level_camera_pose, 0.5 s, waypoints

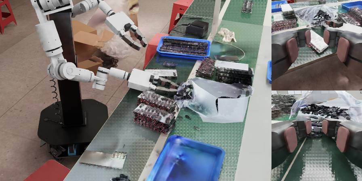R 236 1109 1635, 96 20 -20, -21 3 -98, 38. L 41 958 1901, 67 46 -59, -67 4 -74, 46. Base. Camera 1131, 0 56 83, 100 0 0
R559777659596520480479503402038 L510740725567546441433504426046 B500500500

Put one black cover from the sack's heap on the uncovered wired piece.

R559777659596520480479503402020 L510740725567546441433504426045 B500500501
